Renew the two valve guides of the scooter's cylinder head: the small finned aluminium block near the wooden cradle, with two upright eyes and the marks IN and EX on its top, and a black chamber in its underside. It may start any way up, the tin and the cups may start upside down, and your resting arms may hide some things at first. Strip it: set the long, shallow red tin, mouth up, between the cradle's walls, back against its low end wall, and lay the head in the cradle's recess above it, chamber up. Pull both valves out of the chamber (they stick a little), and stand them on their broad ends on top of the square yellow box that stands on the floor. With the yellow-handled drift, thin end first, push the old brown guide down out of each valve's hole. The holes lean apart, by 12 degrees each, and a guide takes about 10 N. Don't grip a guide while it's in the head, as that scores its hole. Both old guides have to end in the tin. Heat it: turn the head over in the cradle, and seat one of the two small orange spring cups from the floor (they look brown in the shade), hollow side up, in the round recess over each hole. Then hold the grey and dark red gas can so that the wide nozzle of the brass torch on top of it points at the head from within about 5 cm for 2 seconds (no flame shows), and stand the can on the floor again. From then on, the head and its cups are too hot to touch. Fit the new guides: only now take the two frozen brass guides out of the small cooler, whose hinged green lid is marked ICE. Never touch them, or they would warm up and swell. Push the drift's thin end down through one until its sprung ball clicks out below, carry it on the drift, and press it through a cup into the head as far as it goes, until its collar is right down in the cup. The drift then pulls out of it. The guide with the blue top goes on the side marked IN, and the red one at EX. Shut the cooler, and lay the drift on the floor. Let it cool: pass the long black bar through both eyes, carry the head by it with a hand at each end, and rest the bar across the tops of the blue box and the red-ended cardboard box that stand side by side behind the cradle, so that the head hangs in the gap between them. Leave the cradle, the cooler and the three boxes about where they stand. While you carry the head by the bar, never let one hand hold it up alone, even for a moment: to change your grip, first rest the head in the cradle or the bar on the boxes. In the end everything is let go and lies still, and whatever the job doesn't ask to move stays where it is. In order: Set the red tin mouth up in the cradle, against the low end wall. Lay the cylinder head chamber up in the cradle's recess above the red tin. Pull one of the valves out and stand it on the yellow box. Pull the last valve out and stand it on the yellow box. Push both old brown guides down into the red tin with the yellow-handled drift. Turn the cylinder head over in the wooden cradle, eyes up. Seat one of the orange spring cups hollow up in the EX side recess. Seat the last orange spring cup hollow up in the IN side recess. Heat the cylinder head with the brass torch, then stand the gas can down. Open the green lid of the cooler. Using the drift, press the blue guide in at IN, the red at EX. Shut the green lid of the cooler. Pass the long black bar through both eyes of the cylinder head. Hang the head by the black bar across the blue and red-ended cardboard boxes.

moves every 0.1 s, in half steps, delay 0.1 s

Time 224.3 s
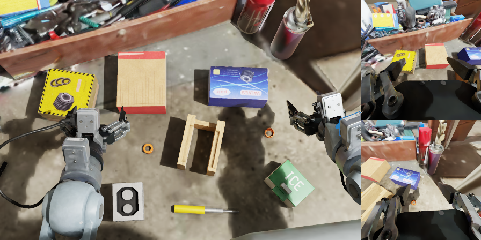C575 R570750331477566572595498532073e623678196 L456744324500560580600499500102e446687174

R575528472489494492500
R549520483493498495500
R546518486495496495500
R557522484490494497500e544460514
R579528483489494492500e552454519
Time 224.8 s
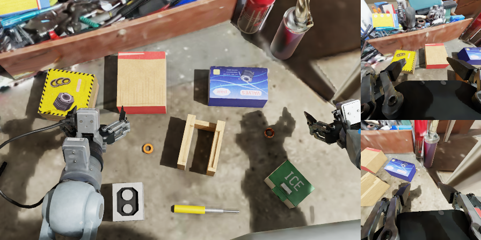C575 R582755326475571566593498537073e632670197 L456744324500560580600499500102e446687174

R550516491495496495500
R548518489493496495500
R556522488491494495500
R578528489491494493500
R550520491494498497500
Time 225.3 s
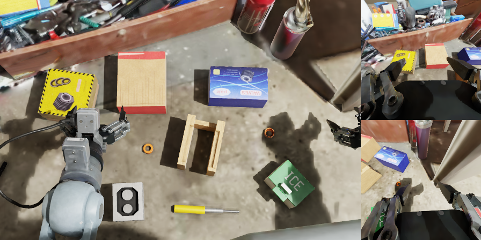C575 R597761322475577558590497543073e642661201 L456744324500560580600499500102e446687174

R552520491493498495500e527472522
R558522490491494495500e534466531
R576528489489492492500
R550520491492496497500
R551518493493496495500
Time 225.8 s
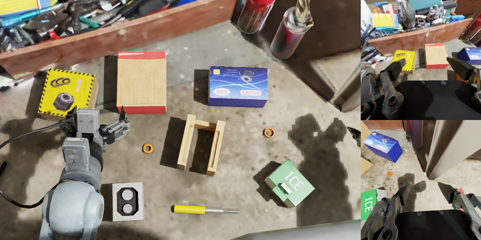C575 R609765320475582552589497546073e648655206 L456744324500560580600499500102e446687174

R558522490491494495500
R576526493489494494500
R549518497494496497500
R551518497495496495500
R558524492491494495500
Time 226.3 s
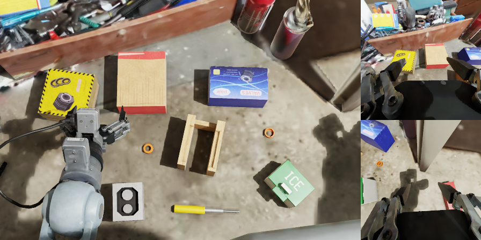C575 R622770318475586545586498550073e651652212 L456744324500560580600499500102e446687174

R577526497489494492500
R548516501495496495500
R548518503495496495500
R556524502490494497500
R574524506489494492500
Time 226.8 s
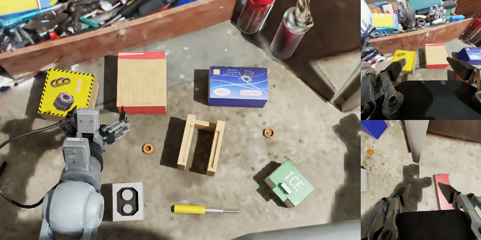C575 R636776317476590536583500555073e653651219 L456744324500560580600499500102e446687174

R551516507495496495500
R539514510496498497500
R535514507494498497500
R535512511494498497500
R529510508496498497500
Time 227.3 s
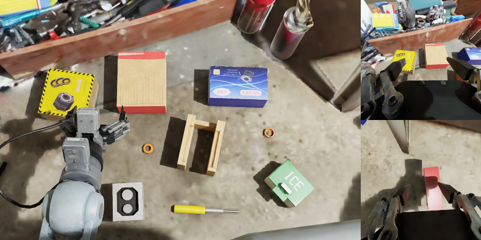C575 R646780318478592531582500558073e653652225 L456744324500560580600499500102e446687174

R525508508498498498500
R520506505498498498500
R516506504
R514506504498498500500
R514508504496498499500
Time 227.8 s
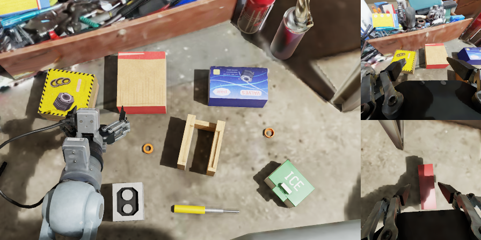C575 R651781319479593528580500559073e652654229 L456744324500560580600499500102e446687174

R515506506
R508504503
R502504500
hold
hold
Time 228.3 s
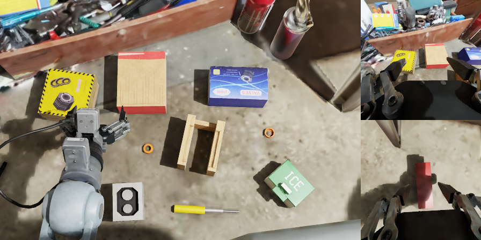C575 R653782320479594527580501559073e652656231 L456744324500560580600499500102e446687174

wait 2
R493518507500498500500
R490534515
R488532516500498500500
R494524513
R496520512
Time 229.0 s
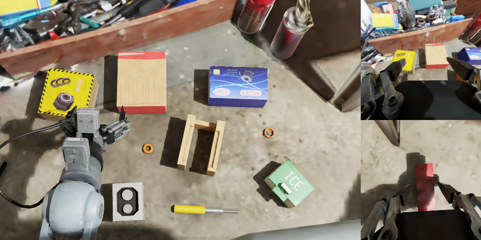C575 R651788322479594527579500561073e649660233 L456744324500560580600499500102e446687174

R495522507
R497518506
R499514506
R499512506
R497514506
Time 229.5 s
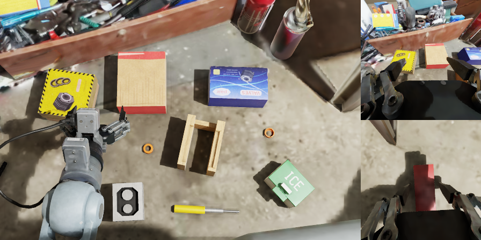C575 R650792324479594527579500561073e646664236 L456744324500560580600499500102e446687174

R497514504
R498510502
R500504502500500500460
R500500502500500500460
R500500500500500500460
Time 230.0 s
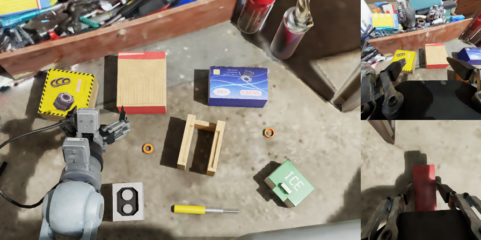C575 R650794325479594527579500561056e645666237 L456744324500560580600499500102e446687174

R500500500500500500460
R500500500500500500460
R500500500500500500460
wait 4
R500470500
R500442500
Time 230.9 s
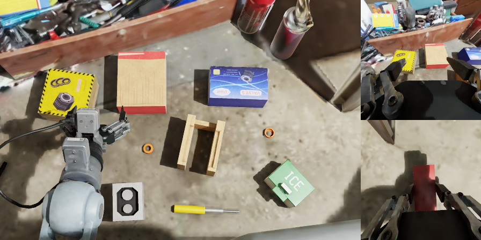C575 R649794325479594527579501561050e646665237 L456744324500560580600499500102e446687174

R493426495500498502490 L522504487498506486474
R478432483499498508490 L542506472496514471474e464478485
R457454464496500514490 L537506469496514473477e458474486
R452472453494502517490 L528506476497512479492
R445482448493500519490 L531506478497510479500
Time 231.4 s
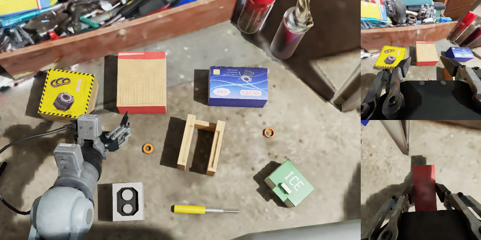C575 R642779319470592525579510560050e652655230 L465744320519559578598480491073e440684172

R467486465496500512490 L517508482498506486500
R463484473496500512490 L517506482498506486500
R452478471496502518490 L523508479497508481500e468484499
R443478462495502522490 L527508478495510479500e464482501
R463486473496500514490 L519510482496508487500
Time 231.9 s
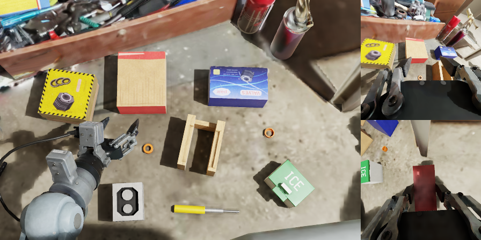C575 R631776311458588522578523559050e653652226 L470745316533557575593466485073e437681171

R458484480496500514490 L521508483498508488500
R444476484495502520490 L527508478497508481500
R433476476493502523490 L530510474495510479500
R456486484496502516490 L517508482498506488500e477490505
R453484489496502516490 L516508486498506486500e475490507
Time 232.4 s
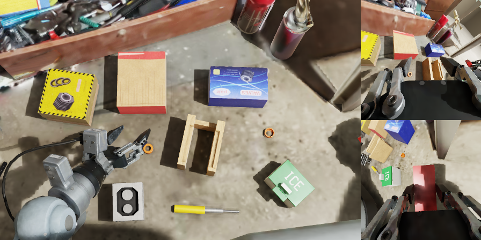C575 R618771305445581518574537556050e653651223 L477746311547553571585452480073e433680171

R441478492495502520490 L529508480497510481500
R428476492495502523490 L529510478497510479500
R450484497496502516490 L518506486498506486500
R450484497496502516490 L518508484496506487500
R438478495495502522490 L527504482497510481500
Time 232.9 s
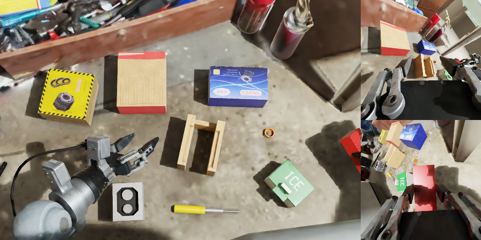C575 R605767303433573516568551553050e652654221 L483747307559546566575439475073e429679173

R426476494492502525490 L531508478497510479500
R450484497496502516490 L518510486498506488500
R452484499496502516490 L520508487498506486500e488502514
R440480496495502520490 L527504484497508479500e487504520
R428476494495502523490 L529510478495512479500
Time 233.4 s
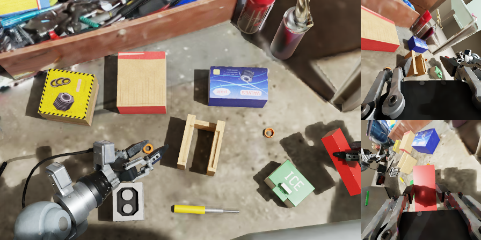C575 R590762301422561514559564549050e649659221 L490747302570537561563427471073e428680176

R450484495496502518490 L520508485498508488500
R450484497496502518490 L518508486498506488500
R440480498493502519490 L527504482497508481500
R426476496493502523490e485522506 L531508480497510477500
R450482497496502518490 L520508487498506486500
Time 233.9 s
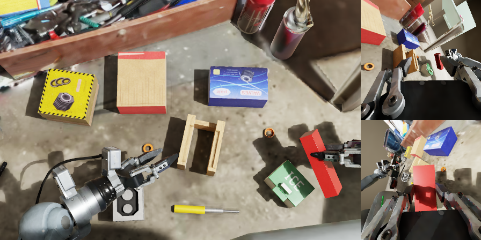C575 R573756300412545513546577544050e645665220 L498748297581524553545417468073e427682180

R450484497496500518490 L520510487496506485500
R441480502495502520490 L527504484497510481500
R427476504495502523490 L531508480497510479500
R451482501496502516490 L520508487498506486500
R452484507496502516490 L520508487496506485500
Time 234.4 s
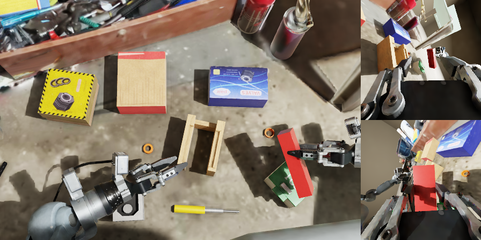C575 R560752300406532513534585540050e641671221 L503749293587514547532411467073e429685185

R441480514495502520490e483524522 L525504483497508481500
R427476516494502525490e476530527 L531508480497510479500
R452486509496500516490 L522508487498508486500
R455488518496500514490 L520508489498508486500
R447484529496502518490 L527506484497508481500
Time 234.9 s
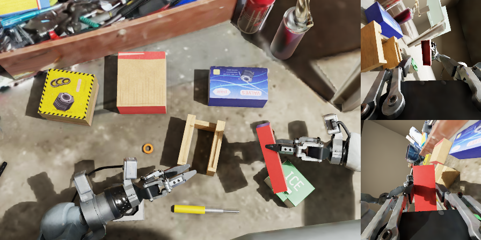C575 R546748303402516513520591536050e635678226 L509749289592500540514407467073e432690192

R437478533495502520490 L531510480495510481500
R456486522496502514490e484516530 L522508485498508488500
R467488522496502512490e492508531 L526504500499504492500
R469496518497500510490 L533500507
R469492518497500510490 L535498507499502496500e502506516
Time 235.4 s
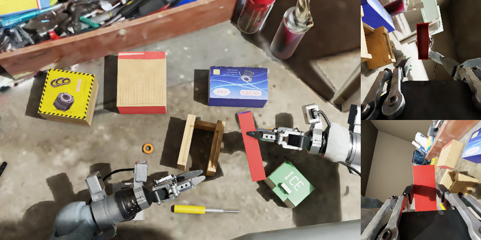C575 R535744308401505514509594533050e630683231 L516750286593491535502405469073e435693197

R475492517497500508490 L525498506e496502518
R482492514499500506490 L522500503
R484494512499500506490e501498522 L518500503500502498500
R487496508e505496523 L518496504
R489500507498500502490 L514498504
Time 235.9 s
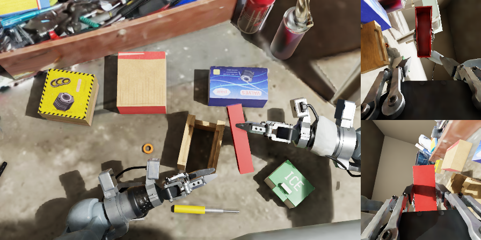C575 R529742312401498515503595531050e626686235 L522750287593489534500405469073e436694200

R491496509 L514500502
R487496508499500504490 L516498504500500498500
R491496507 L512498502e496502514
R495498503e506494515 L506500501e492500513
Re510492512 L500504498
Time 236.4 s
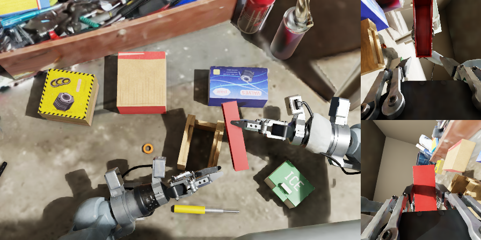C575 R527742313401496515501595531050e625686237 L525749288593487534498405469073e437695201

hold
hold
hold
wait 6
L517500506
L531500510500500498500
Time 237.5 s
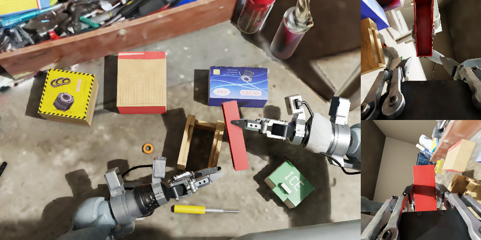C575 R527742313401496514501595531050e626685238 L525750288593488534499405469073e437695201

L535496509
L527498508
L521498507
L519496507
L514496502
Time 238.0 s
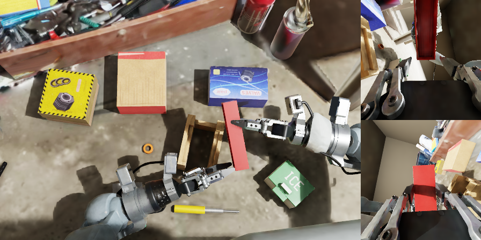C575 R527742313401496515501595531050e626685238 L531749290593487534498405469073e440696203

L514496504
L516496504
L518496504
L514496502
L510496501500500498460
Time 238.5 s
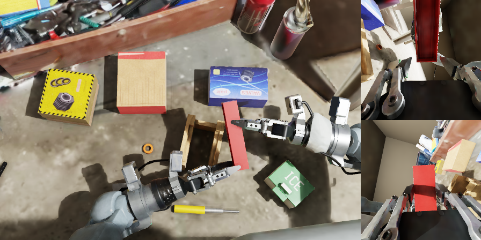C575 R527742313401496515501595531050e626685238 L534749291593487535498405469073e442697204

L504496501500500498460e493498507
L502498498500500498460e491498507
L500500498500500500460
L500500498500500500460
L500500498500500500460
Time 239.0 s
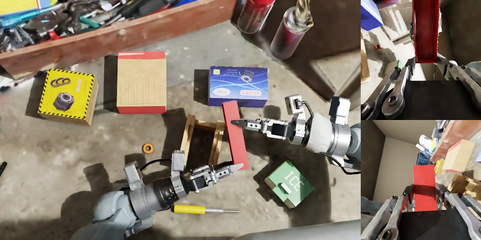C575 R527742313401497515501595531050e626685238 L535749292593486535497405469050e441697205

hold
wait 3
R500500500500500500522
R500500500500500500522
R500500500500500500520
R500502500500500500507
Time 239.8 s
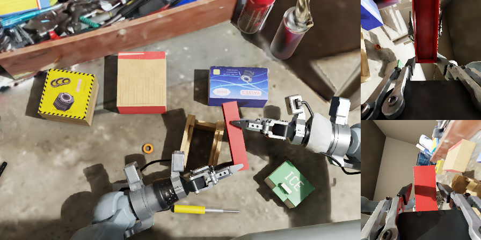C575 R527741313401496514501595531068e626685239 L535749291593486535498405469050e441697204

hold
hold
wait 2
R529502496
R560504490
R568508491
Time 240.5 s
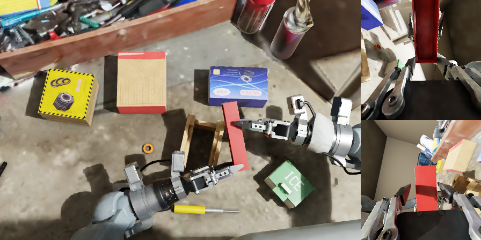C575 R530741313401495514500595531072e627685239 L535749291593486535498405469050e441697204

R568512489503502496500
R570510488509500495500
R552512491505500495500e525478508
R517516496516498488500e519482511 L492506499498502516490
R491520491529494484500 L484512498496502532490
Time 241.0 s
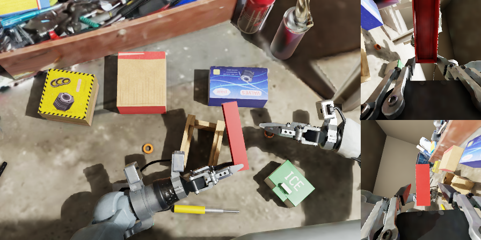C575 R544744310401498514504593536072e633680239 L535750291593489535500405470050e440696204

R489516492533494482500 L479506493497502536490
R491518493533494482500 L483502492497502536490
R491518491533494482500 L483502492495502536490
R491518491533494482500 L481500493495504536490e452468479
R491518491535494483500 L483502492497504536490e453470489
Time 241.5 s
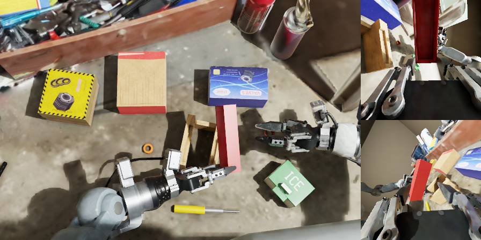C575 R541749309401511510515577562072e635678239 L529754291592522533531408475050e430690196

R491518491535494483500 L483502492497504536490
R491518489533494480500 L488502488495504536490
R491518489533492480500 L485502492495502536490
R490516488533492482500 L483502494497502534490e466482513
R488518488532494484500 L483504494495504536490e462482525
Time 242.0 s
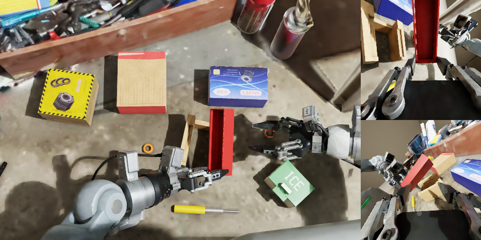C575 R539755308404525511522551583072e637675238 L524758289579553530560423479050e423685193

R490518486533494482500 L483508494495506538490
R490518486533494482500 L488500496497504534490
R490516488533492482500 L486502496497502534490e491502533
R488518486533492482500 L484504496495502536490e473496561
R490516486533494482500 L482506496497506538490
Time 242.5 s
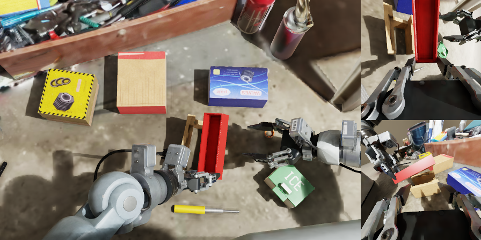C575 R536760306408537515523519595072e640673236 L518761287557578525582446481050e419684200

R488516486532494484500 L486506496497506536490
R492508487517496492500 L486506496495504536490e499508577
R495500491 L486508498495504536490e507512580
L494502503499504522490
L502506502501504510490
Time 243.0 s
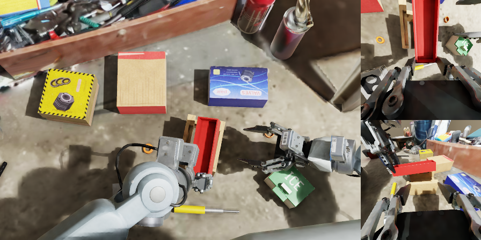C575 R535763305411542519521500598072e640672234 L513764286530593520595474481050e418686217

L496514501501502508490e491492535
L494516499499502508490e486488544
L490516501499502508490
L492516503499500508490
L494518501499500508490e495492538
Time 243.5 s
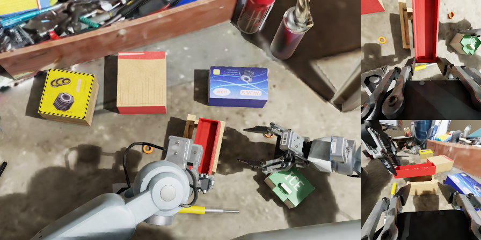C575 R535763304411542519521500598072e640672233 L512767286523595519596480480050e417685225

L498510502e489488535
L494504503
L496502501
L496502501
hold
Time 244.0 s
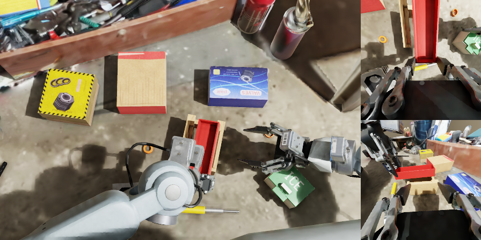C575 R535763304411542519521500598072e641672233 L512768286522596518596482480050e417684229

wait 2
L494510501
L488520500504502501490
L484524500e479478523
L487522494e479476533
L486514502
L488510502
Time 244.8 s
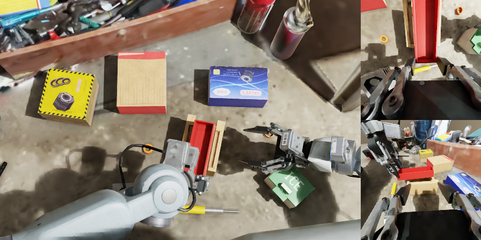C575 R535763304411542519521500598072e641672233 L509772286521596520596483479050e413681232

L492512501e491486523
L496516501e494486531
L496522501501500506490
L498526500502500512490
L500532500503500519490
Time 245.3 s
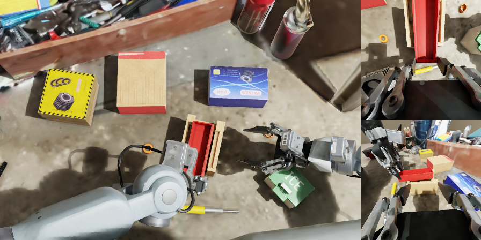C575 R535763304411542519521500598072e641672233 L508775286520596520597485479050e413680237

L503536496505498523490e546528531
L505544495501498520490e546524533
L505548497496500516490
L498532502497500510490
L496528501
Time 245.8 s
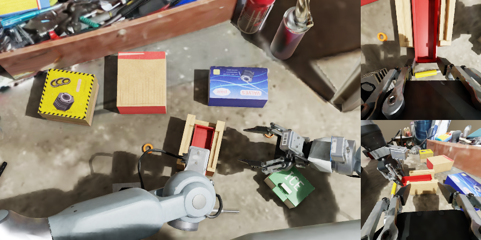C575 R535763304411542519521500598072e641672233 L509784286505598521598500480050e423685242

L498528500496500501490
L500528500e509498521
L500522502e507496525
L499514504498502502490
L502512502
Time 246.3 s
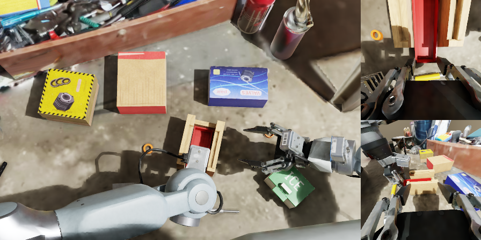C575 R535763304411542519521500598072e641672233 L509790286503598519598501480050e425686245

L505510509
L503510506
L503508508
L502504512e503494521
L503502510e501492520
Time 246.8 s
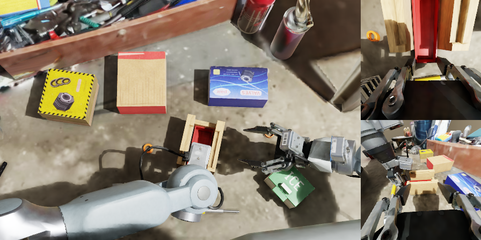C575 R535763304411542519521500598072e641672233 L509793288503598518598501479050e427686247

L503500510
L501498506
L501498504
L501498504
L501498504
L501498504
L501498504
L501498504
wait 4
L500500502502500500515
L500500502502500500515
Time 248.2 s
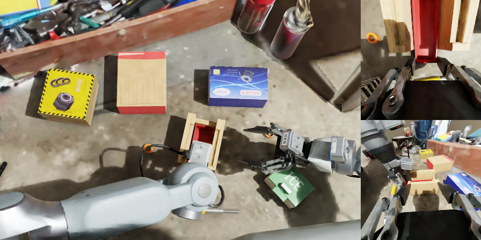C575 R535763304411542519521500598072e641672233 L510793289503598518598501479050e427685249

L500502498500500500513
L499504490498500500505
L499504492
L499502492
L499502492
L497468490
